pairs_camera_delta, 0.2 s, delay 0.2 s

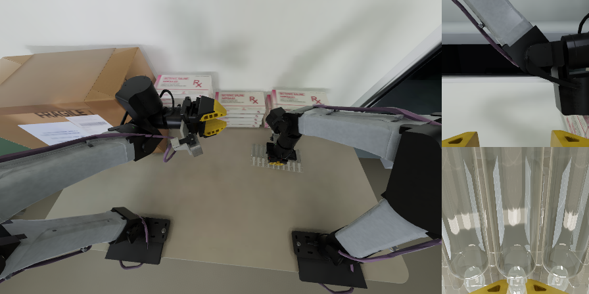R 223 64 563, 3 59 81, 99 12 -12, 7. L 3 -72 343, 100 2 -5, 3 49 87, 39. Camera 555, -4 -47 -88

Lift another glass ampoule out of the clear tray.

R: position x=-3 y=-14 z=-21 rotation rx=-0.2 ry=-0.5 rz=+0.3 grip=-6 | L: grip=+1
